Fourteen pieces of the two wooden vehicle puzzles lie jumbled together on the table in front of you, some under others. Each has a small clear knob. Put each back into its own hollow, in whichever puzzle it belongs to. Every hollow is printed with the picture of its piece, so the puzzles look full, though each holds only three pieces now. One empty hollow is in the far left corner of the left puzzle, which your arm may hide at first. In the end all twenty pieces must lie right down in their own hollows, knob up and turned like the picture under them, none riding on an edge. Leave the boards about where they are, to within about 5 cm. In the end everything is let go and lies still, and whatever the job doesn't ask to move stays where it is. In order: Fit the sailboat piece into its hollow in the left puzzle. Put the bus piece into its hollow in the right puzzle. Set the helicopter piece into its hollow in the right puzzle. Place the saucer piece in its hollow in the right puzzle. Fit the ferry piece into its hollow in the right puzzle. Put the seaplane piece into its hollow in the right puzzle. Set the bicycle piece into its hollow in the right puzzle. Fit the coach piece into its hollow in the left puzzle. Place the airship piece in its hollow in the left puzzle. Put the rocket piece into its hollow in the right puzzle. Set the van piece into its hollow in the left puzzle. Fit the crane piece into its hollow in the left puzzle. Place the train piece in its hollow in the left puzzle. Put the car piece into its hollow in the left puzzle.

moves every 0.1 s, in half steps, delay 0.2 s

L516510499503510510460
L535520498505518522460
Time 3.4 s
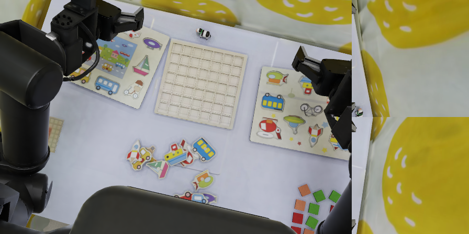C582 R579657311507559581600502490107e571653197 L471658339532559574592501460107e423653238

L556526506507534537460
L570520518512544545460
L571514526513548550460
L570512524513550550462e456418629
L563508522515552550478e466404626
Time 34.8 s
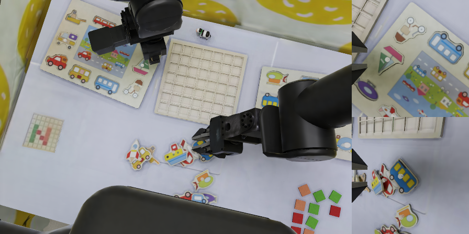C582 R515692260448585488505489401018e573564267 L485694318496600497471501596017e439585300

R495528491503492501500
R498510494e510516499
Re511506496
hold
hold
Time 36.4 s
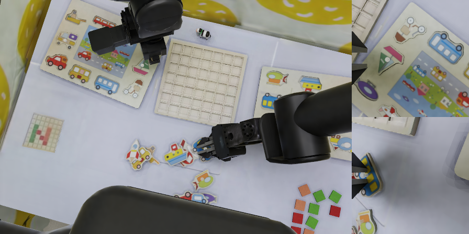C582 R518706258448584485518494402007e584581264 L485694318496600497471501596017e439585300

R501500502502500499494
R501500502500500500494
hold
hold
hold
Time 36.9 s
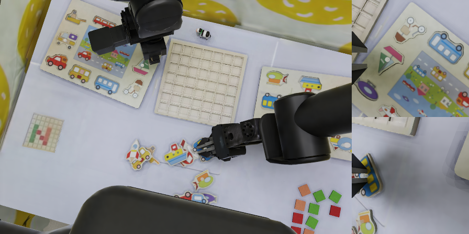C582 R518706258449585485519494402007e585580264 L485694318496600497471501596017e439585300

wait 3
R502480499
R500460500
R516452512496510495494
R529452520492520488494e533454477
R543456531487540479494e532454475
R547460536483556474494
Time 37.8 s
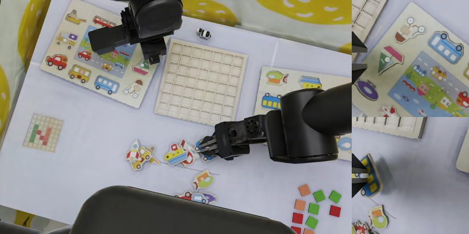C582 R522698260452586485511489401007e587574262 L485694318496600497471501596017e439585300

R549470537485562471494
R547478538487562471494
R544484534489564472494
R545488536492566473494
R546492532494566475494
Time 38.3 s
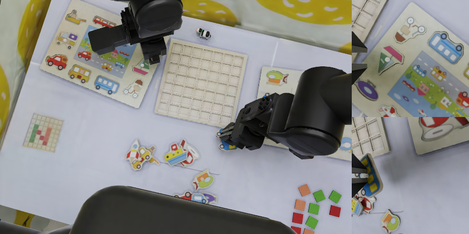C582 R534691268470595495451480415007e591565259 L485694318496600497471501596017e439585300

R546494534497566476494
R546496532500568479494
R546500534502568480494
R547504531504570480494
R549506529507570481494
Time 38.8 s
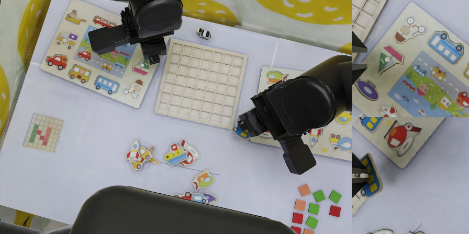C582 R545690276490599505408493461007e594565256 L485694318496600497471501596017e439585300

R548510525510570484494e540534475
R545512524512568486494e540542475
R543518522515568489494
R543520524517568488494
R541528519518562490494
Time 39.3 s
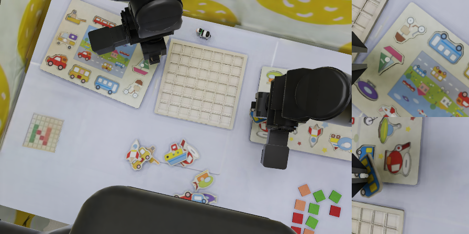C582 R557692284510598514402508518007e601571252 L485694318496600497471501596017e439585300

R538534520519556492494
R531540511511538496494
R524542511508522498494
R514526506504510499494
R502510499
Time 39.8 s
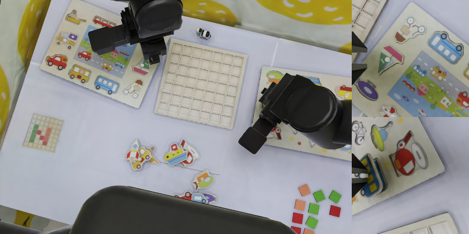C582 R568700291526594521423507563007e603583251 L485694318496600497471501596017e439585300

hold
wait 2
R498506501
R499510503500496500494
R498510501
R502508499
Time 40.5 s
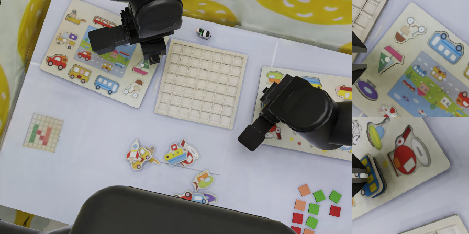C582 R568702291526594521423507563007e603586251 L485694318496600497471501596017e439585300

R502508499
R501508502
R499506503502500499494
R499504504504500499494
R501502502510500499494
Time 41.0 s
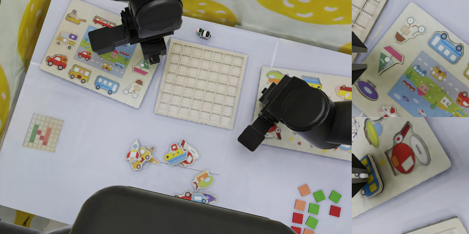C582 R568704291526594522423507563007e602587251 L485694318496600497471501596017e439585300

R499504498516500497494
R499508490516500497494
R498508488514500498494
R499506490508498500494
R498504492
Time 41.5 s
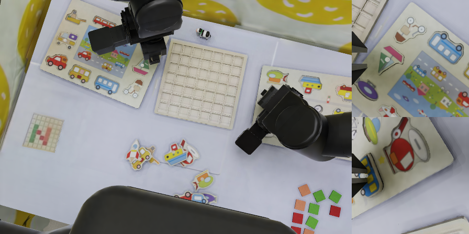C582 R569705292528590534423500564007e602590251 L485694318496600497471501596017e439585300

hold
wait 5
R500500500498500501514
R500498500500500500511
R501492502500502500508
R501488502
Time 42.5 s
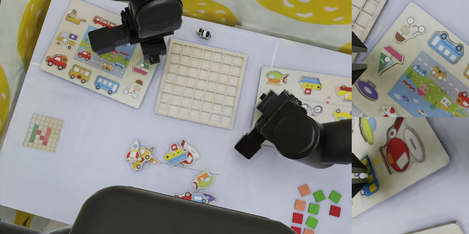C582 R568705291528590534422500563015e602590251 L485694318496600497471501596017e439585300

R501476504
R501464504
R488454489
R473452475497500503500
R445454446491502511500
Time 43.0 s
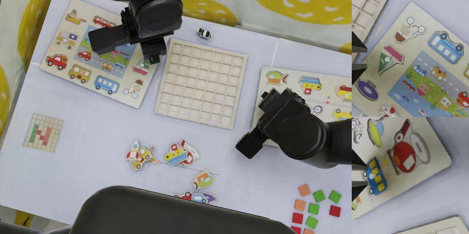C582 R568699290528590534423500564016e603587250 L485694318496600497471501596017e439585300

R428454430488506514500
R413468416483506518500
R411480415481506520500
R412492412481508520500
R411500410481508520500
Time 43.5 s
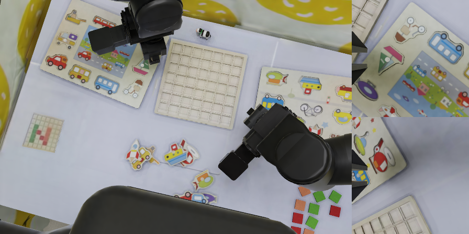C582 R552690274520595523426499567016e604586249 L485694318496600497471501596017e439585300

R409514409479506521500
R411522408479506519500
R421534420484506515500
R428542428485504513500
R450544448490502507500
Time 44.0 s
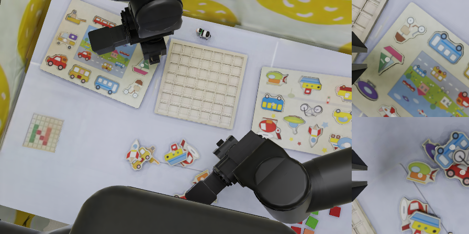C582 R529694250503600505431499572016e599601250 L485694318496600497471501596017e439585300

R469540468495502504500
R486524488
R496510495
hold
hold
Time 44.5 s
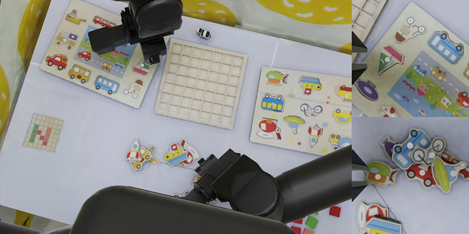C582 R522701242500600499432500573016e593613250 L485694318496600497471501596017e439585300

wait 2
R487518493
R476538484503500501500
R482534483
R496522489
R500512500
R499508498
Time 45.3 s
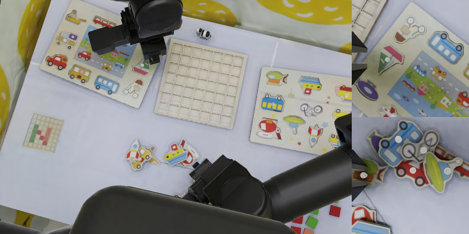C582 R519707240499600501432499574016e590617250 L485694318496600497471501596017e439585300

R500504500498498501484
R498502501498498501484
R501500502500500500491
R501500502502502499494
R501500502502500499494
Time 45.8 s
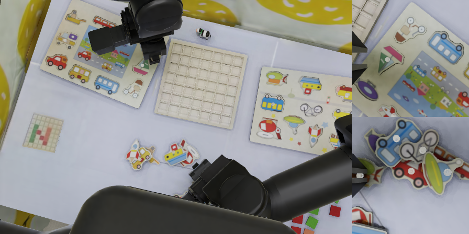C582 R519708240499600500431499573006e590617249 L485694318496600497471501596017e439585300

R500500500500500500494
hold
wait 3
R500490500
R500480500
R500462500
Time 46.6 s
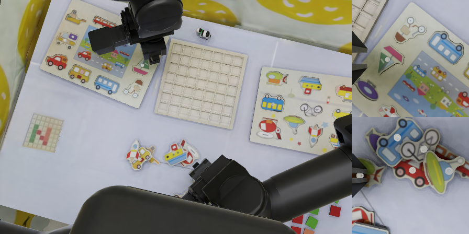C582 R519707240499600500432499573007e590616250 L485694318496600497471501596017e439585300

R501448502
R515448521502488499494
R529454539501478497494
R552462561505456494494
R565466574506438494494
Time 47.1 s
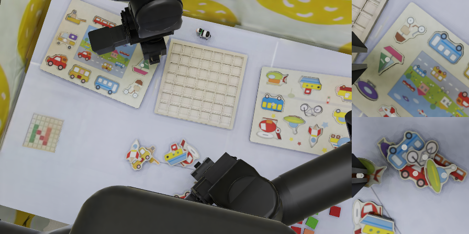C582 R522697243500600499426500568007e593606252 L485694318496600497471501596017e439585300

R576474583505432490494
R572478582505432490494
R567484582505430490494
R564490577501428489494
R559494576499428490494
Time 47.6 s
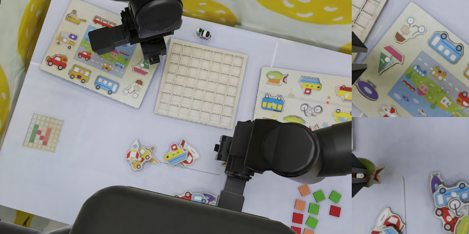C582 R537691258503600502401503512007e598580255 L485694318496600497471501596017e439585300

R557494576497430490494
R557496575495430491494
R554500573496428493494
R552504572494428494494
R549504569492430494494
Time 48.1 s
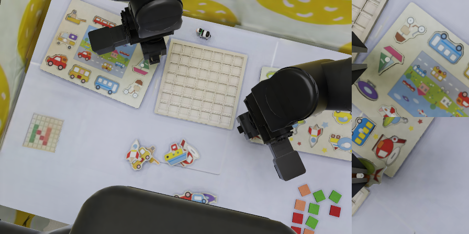C582 R548691273507600501412507453007e589567260 L485694318496600497471501596017e439585300

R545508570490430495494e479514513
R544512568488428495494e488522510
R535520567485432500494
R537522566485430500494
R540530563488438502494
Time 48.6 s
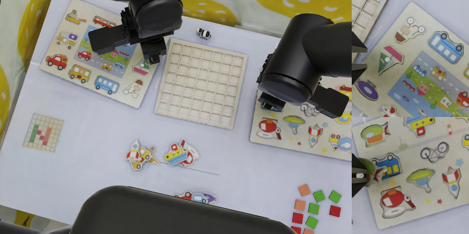C582 R561694293510599496466500406007e581569265 L485694318496600497471501596017e439585300

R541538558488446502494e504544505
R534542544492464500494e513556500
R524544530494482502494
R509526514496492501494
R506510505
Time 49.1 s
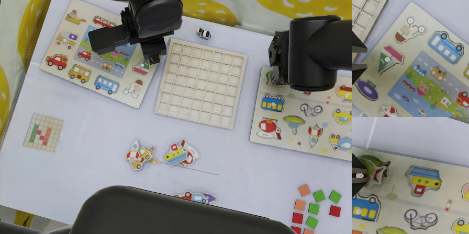C582 R569702306510599492507491401007e579575266 L485694318496600497471501596017e439585300

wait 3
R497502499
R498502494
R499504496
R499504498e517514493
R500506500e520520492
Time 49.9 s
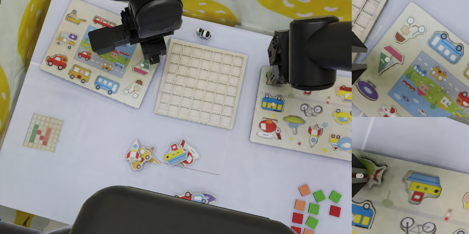C582 R569704306511599491508490401007e579579266 L485694318496600497471501596017e439585300

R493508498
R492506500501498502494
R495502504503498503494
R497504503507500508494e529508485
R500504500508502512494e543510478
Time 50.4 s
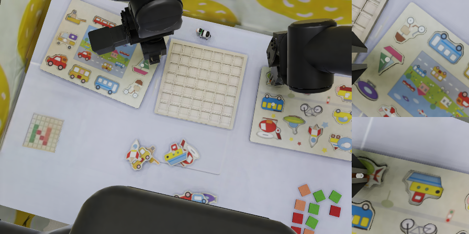C582 R569705307510599492509491401007e583582265 L485694318496600497471501596017e439585300

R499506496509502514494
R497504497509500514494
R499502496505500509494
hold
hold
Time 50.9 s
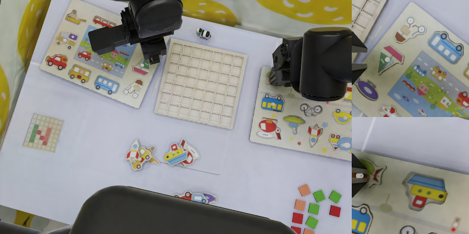C582 R569706307501600499509499400007e589583261 L485694318496600497471501596017e439585300

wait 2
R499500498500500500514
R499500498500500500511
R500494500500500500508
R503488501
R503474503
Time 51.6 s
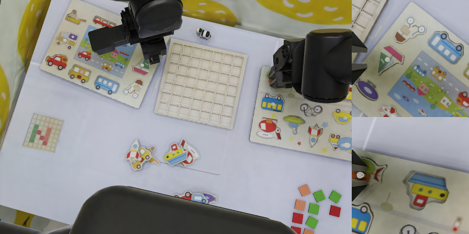C582 R569706306500600499510499400015e590582261 L485694318496600497471501596017e439585300

R503466501
R487458485
R470456465499498503500
R443454436492494509500
R426454416489492512500
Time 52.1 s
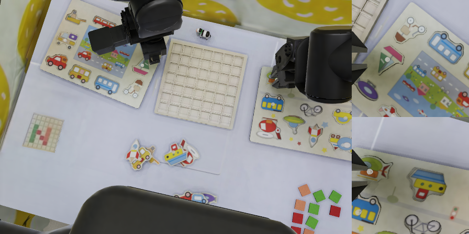C582 R566698302499600498510498401015e592576259 L485694318496600497471501596017e439585300

R414462405488490514500
R413468401488490514500
R414478399486490517500
R412482399484488517500
R414488399484488517500
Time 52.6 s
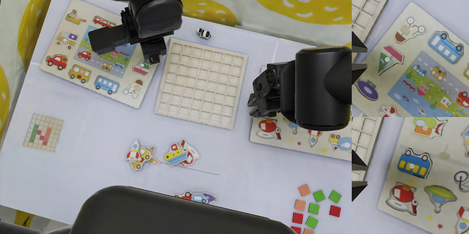C582 R546690278488598486518489402015e594570258 L485694318496600497471501596017e439585300

R412492398485488519500
R411498396485490519500
R411500394485490519500
R410504392485488519500
R412506393485488519500
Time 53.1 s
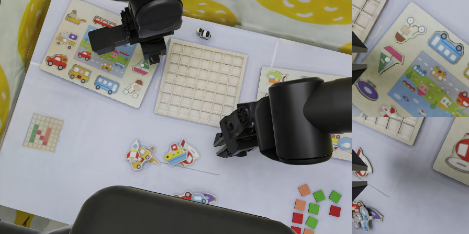C582 R524689253474592472529480406015e592575259 L485694318496600497471501596017e439585300

R412512393487490519500
R412516391487492519500
R419522400486492517500
R428526409490492514500
R446530435494496508500
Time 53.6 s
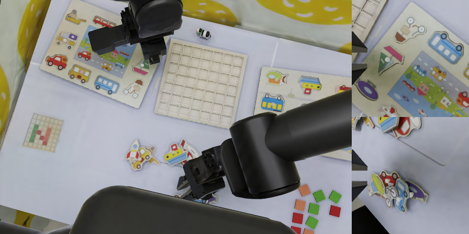C582 R502692227462583460540476412015e584589263 L485694318496600497471501596017e439585300

R462528451495498504500e479568492
R481518479e495544491
R491504492
R499502504
R501502504
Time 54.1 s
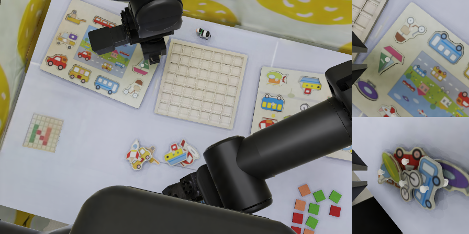C582 R494697216460580456543475414015e579601263 L485694318496600497471501596017e439585300

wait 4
R506508505
R511516507500498500500
R511524503
R509526501497500499500e512528484
R505522496e513532481
R499516496
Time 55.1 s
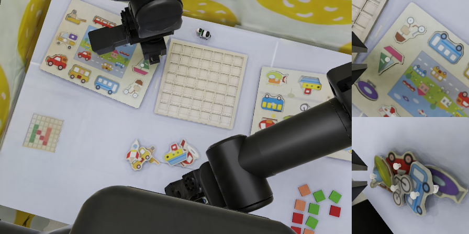C582 R496701218460581456545475414015e580603263 L485694318496600497471501596017e439585300

R496510495
R499508498
R499504498500498500484e506512492
R499502498500498500484e506510492
R499498496498500501491
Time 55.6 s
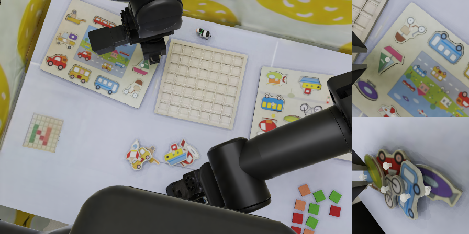C582 R496704218461580455544474414009e581607260 L485694318496600497471501596017e439585300

R499500498500500500494
R500500500500500500494
R499500498500500500494
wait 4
R500476500
R500452500
R519444515505498496494
R541448525512496492494
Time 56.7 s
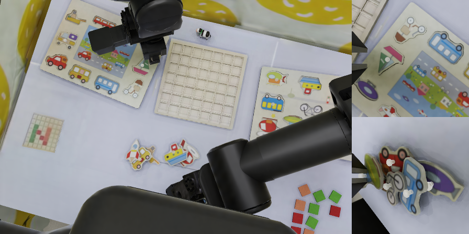C582 R496701217461580455544473414007e582606260 L485694318496600497471501596017e439585300

R575454540523488480494
R600458544533480471494
R611470560530476476494e522408504
R614480563522474483494e538404486
R623494573514480490494
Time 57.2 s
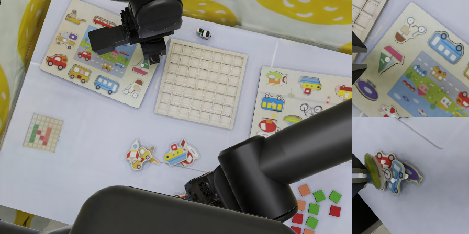C582 R515689226480593468552482416007e588587261 L485694318496600497471501596017e439585300

R622500575505482496494
R624508583501488502494
R621510588498490507494
R621516588493490511494
R618520591491492513494e530502470
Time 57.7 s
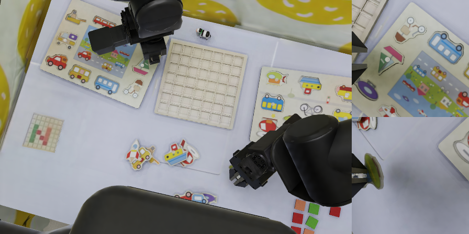C582 R543689244484594469566486426007e600571253 L485694318496600497471501596017e439585300

R616526592490494516494e515530489
R614530590489494518494
R602540579491496518494
R590546573492496515494
R563544549495498510494
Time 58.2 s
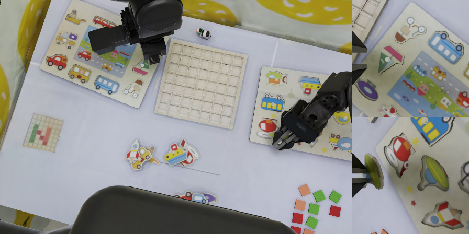C582 R570695266472586458574491433007e605577248 L485694318496600497471501596017e439585300

R542544533497500505494
R519526513
R506512505
hold
hold
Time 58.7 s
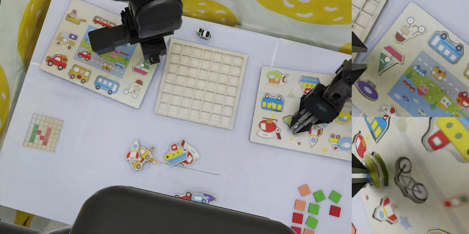C582 R579702273468584455575493434007e601593251 L485694318496600497471501596017e439585300

hold
R498502501
R498506501
R498508501
R499508503
R499506504
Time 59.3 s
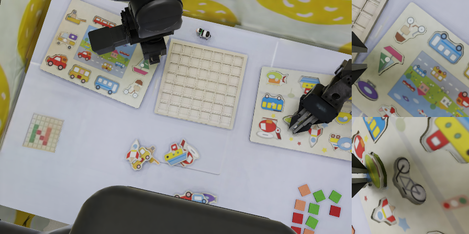C582 R579703273468584455575493434007e601594251 L485694318496600497471501596017e439585300

R500504506504498499494
R501504502510500497494
R500502500514500498494
R499502498516500497494
R501504496516500497494e510456497
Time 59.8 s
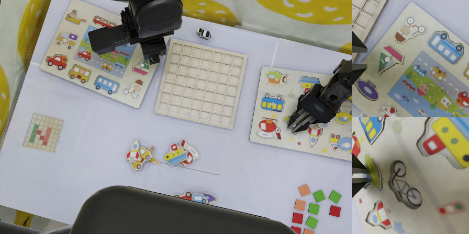C582 R579705274470587460575496434006e601592251 L485694318496600497471501596017e439585300

R499502496510500499494e501470504
R503498495
R503500497
hold
hold
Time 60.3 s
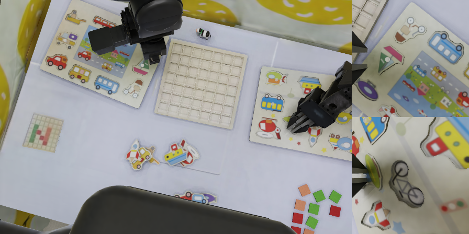C582 R579705273471590467575500434006e603587250 L485694318496600497471501596017e439585300

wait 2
R499500498500500500514
R499498498500500500511
R500494500500500500508
R503488501e492482509
R503476501e494470508
R502464499
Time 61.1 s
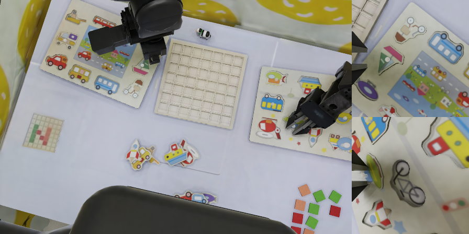C582 R579705273470590467575500434015e603585250 L485694318496600497471501596017e439585300

R478456496499502498500
R456452493501506497500
R416450484503514497500
R388452478503522495500
R371460469503524497500
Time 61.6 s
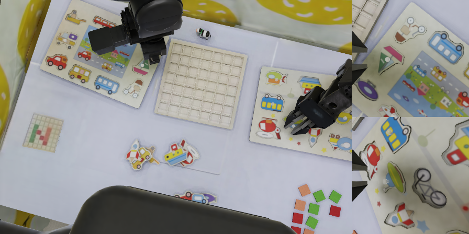C582 R571695272471591470571499429015e602574251 L485694318496600497471501596017e439585300

R369468469505524496500
R366478466503526495500
R364486467503526495500
R366494466503524497500e452518542
R365500464502524499500e447536546
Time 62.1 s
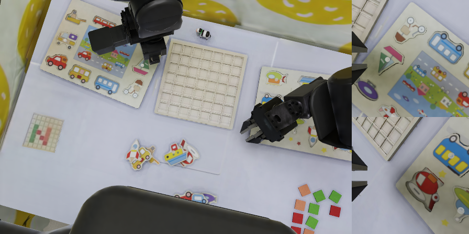C582 R538689266469593481549499413015e595566255 L485694318496600497471501596017e439585300

R363510463502526499500
R363518463502524499500
R374526466501520502500
R389532472501516502500e439596527
R420536479500510500500e460590512
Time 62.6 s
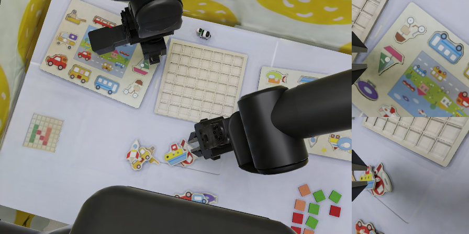C582 R507692259467594492527501404015e581576265 L485694318496600497471501596017e439585300

R439534479497506503500
R472520490
R491506497
hold
hold
